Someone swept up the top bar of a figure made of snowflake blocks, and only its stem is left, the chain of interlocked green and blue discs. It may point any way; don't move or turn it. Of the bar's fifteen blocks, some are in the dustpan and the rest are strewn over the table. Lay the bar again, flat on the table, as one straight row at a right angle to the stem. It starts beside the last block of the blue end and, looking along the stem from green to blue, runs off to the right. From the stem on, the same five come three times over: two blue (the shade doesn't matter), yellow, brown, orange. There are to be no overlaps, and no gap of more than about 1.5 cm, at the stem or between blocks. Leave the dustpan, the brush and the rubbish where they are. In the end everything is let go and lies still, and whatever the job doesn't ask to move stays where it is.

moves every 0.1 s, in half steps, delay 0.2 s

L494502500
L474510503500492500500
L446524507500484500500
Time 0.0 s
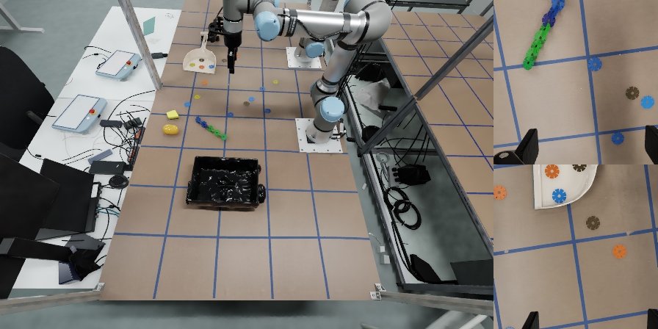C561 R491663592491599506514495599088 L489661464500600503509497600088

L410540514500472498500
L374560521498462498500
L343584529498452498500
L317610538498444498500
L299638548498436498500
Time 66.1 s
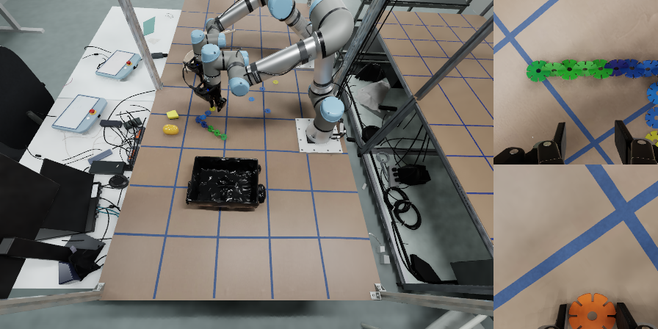C561 R434754547500600500419500558045 L466712449500600499418501558044

hold
R502502502
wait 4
R502498500500500500492
R502494500500500498492
R502486500500500498492
R502476500
R514446484
R527420465
R523424465
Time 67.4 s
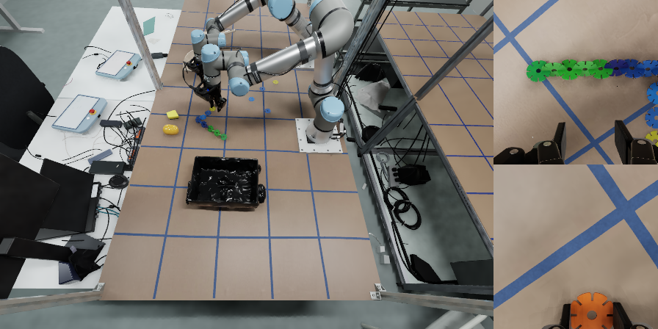C561 R435754547500600500419500558038 L466712449500600499418501558044

R519440468
R512462480
R506476488
R502484492
R500486494
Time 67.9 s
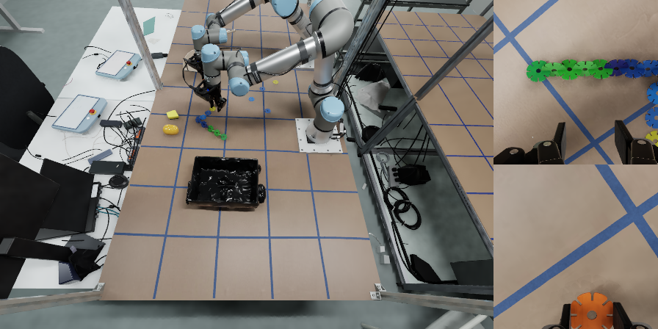C561 R438746544501600500419501558038 L466712449500600499418501558044

R500490494
R500492496
R498496498
hold
hold
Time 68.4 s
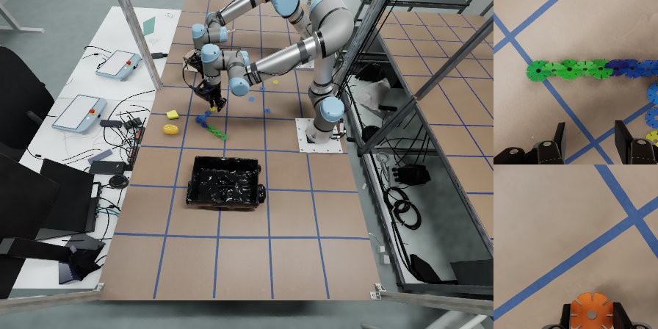C561 R438744543501600500419501558038 L466712449500600499418501558044

hold
hold
R500504502
R500504502
R500504502
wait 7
R533508449
R607528344
R689546248
R675540270
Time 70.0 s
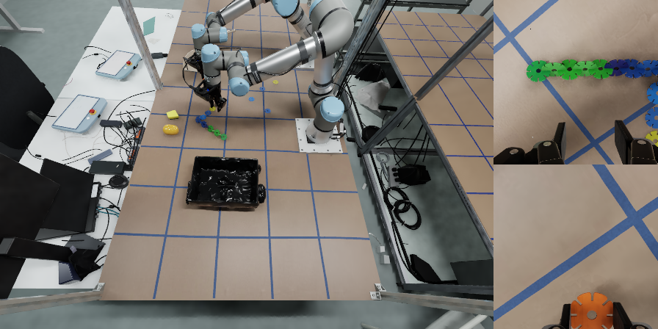C561 R439744541501600500419501558038 L466712449500600499418501558044

R636526327
R625520357
R584510406
R559506435
R535500461
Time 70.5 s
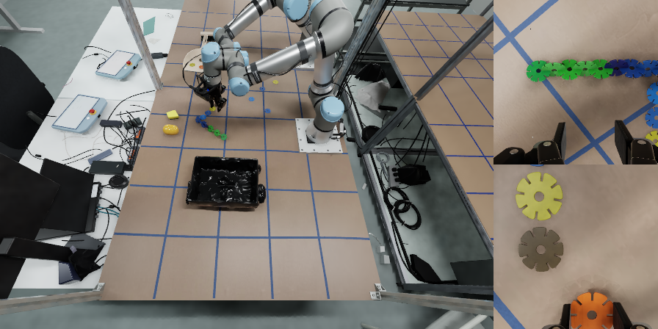C561 R461750512501600500419501558038 L466712449500600499418501558044

R518498480
R510496490
R504494494
R500494498
R498496500
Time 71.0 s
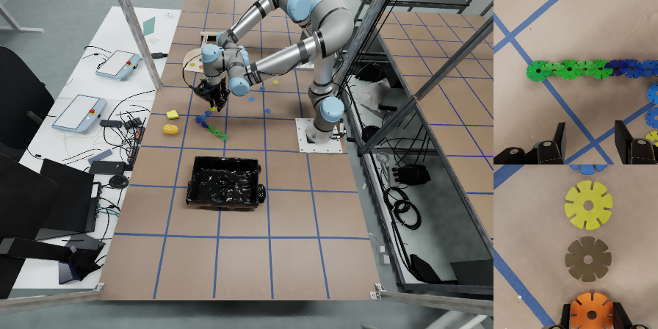C561 R467751506501600500419501558038 L466712449500600499418501558044

R496498502
R496500504
R498500504
R498500504
hold
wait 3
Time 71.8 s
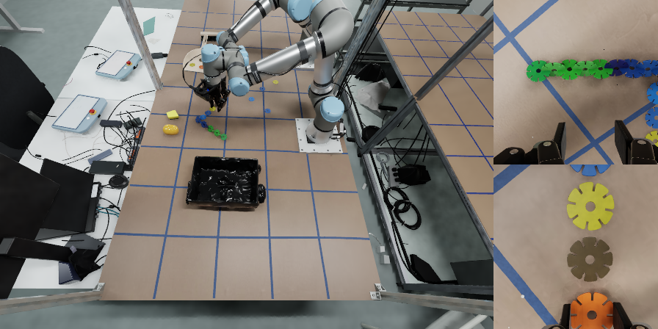C561 R467751506501600500419501558038 L466712449500600499418501558044

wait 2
R500506498
R500516500
R500522500
R500522500
R502520500
R502514500
R502510500
R502506500
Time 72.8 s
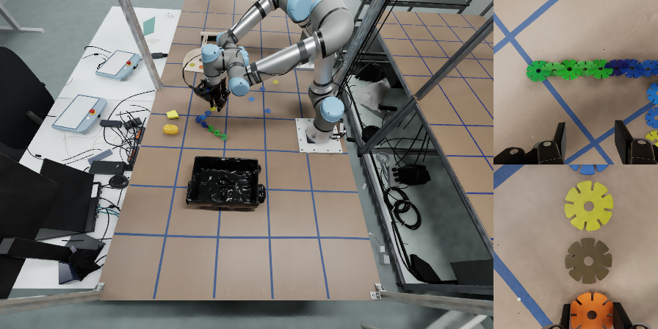C561 R466752506500600500419500558038 L466712449500600499418501558044

R500504500
hold
hold
hold
hold
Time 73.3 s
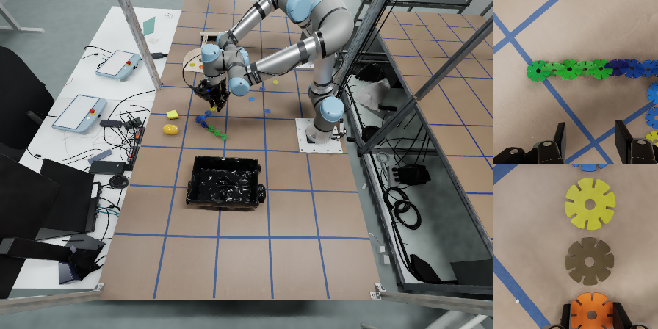C561 R467753506501600500419501558038 L466712449500600499418501558044

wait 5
R500492500500500502506
R500484500500500502506
R520456496500500502506
R538426491500500500506
R540434491
R534450491
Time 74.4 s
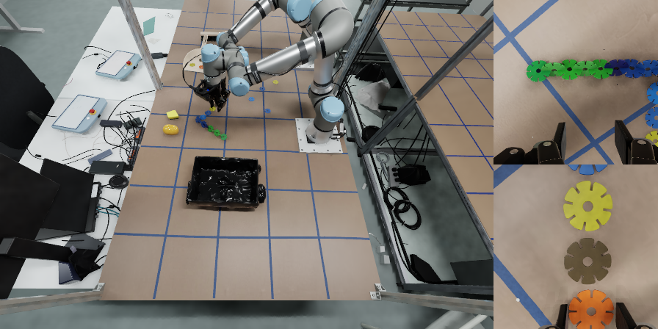C561 R467751506500600500419500558044 L466712449500600499418501558044

R522470496
R514486498
R508494498
hold
R498504500
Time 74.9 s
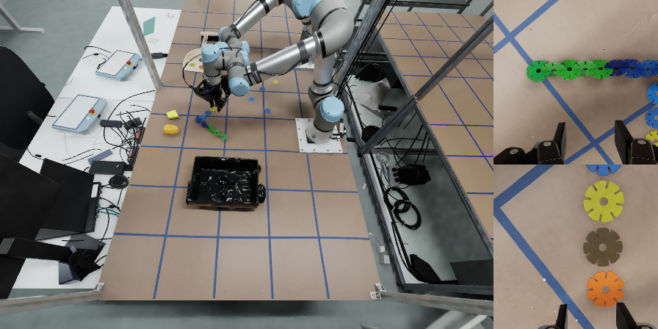C561 R471744505501600500419500558044 L466712449500600499418501558044

R496506500
R496506502
R496506502
R496506502
R496506502
R498504502
hold
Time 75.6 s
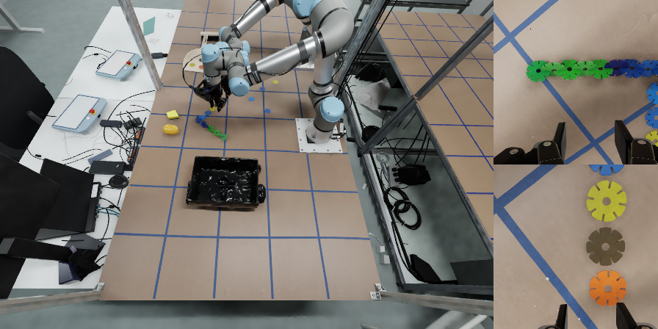C561 R472744505501600500419500558044 L466712449500600499418501558044

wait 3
R530500483
R607508448
R716518407
R704514413
R786522406
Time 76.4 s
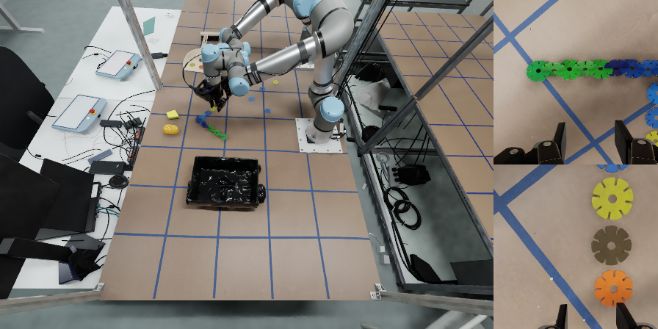C561 R473745504501600500419501558044 L466712449500600499418501558044

R723516433
R781522440
R715516461
R741518473
R710514485
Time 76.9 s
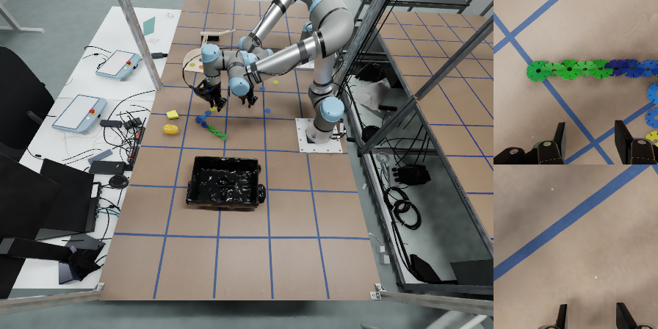C561 R512748490501600500419501558044 L466712449500600499418501558044

R660510492
R606506498
R560502501
R530500499
R514500500
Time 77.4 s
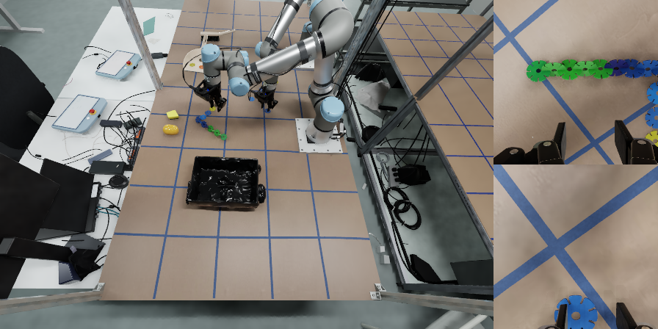C561 R539750488501600500419500558044 L466712449500600499418501558044

hold
R494498500
R490498500
R488498500
R490498500
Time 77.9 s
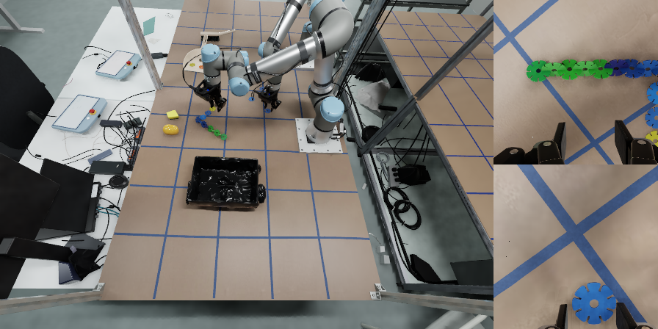C561 R543750488501600500419500558044 L466712449500600499418501558044

R490500498
R494500500
hold
hold
R502504500
R504502500
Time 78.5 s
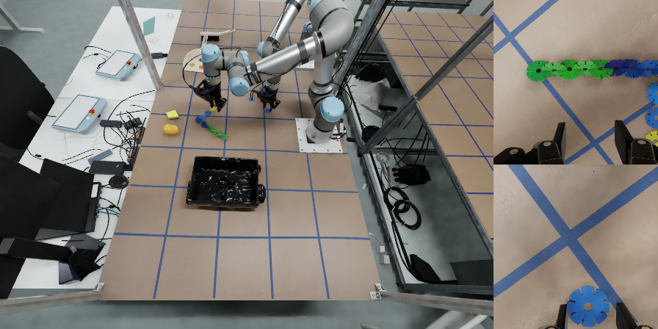C561 R542750488500600500419500558044 L466712449500600499418501558044

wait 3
R502504500
R502506500
R502508500
R502510500
R502510500
R500510500
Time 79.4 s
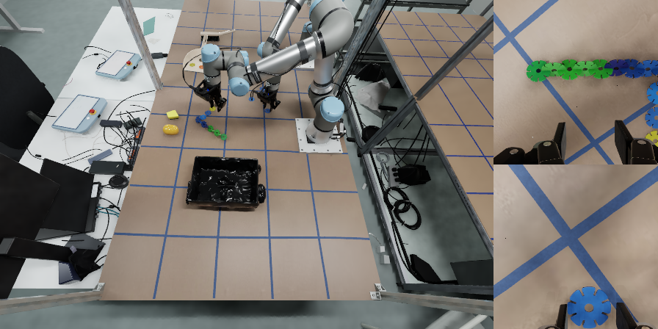C561 R542750488501600500419500558044 L466712449500600499418501558044

R500510500
R500510500
R500510500
R500510500
R500510500
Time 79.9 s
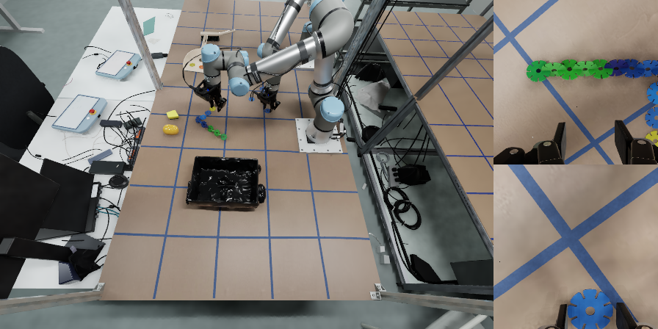C561 R542752487501600500419500558044 L466712449500600499418501558044

R502510500
R502510502
R502508502
R500506502
R500504500
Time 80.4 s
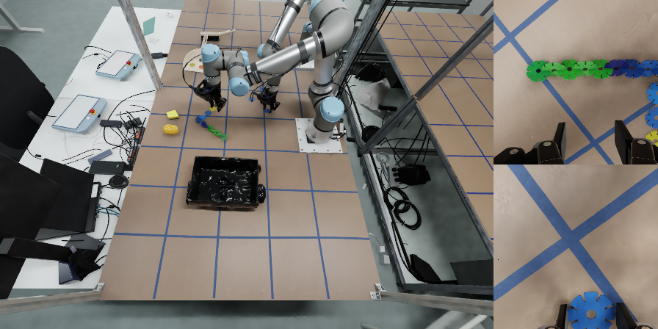C561 R542753487501600500419500558044 L466712449500600499418501558044

hold
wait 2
R500498500500500500493
R500496500500500500493
R500486500500500500493
R500476500
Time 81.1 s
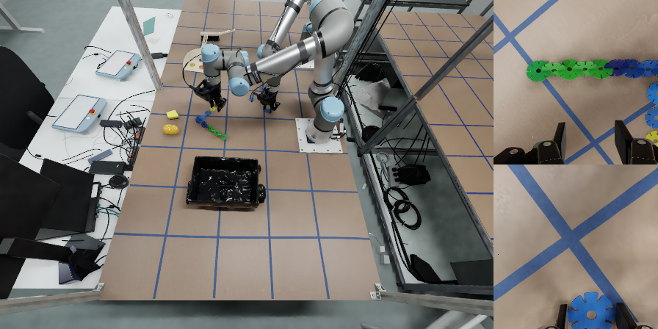C561 R542754487500600500419500558044 L466712449500600499418501558044

R482446510
R460418517
R458424515
R464442513
R476464509
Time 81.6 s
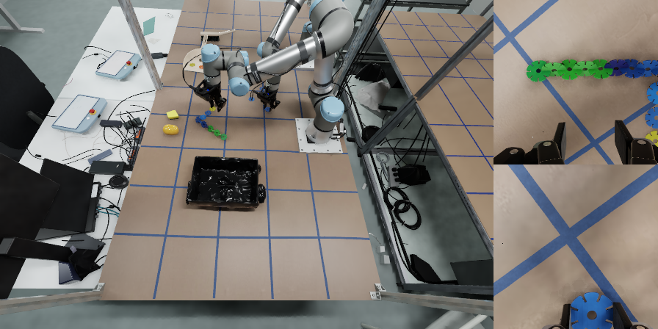C561 R541749488501600500419500558038 L466712449500600499418501558044

R486478504
R492488500
R498494498
hold
R504504498
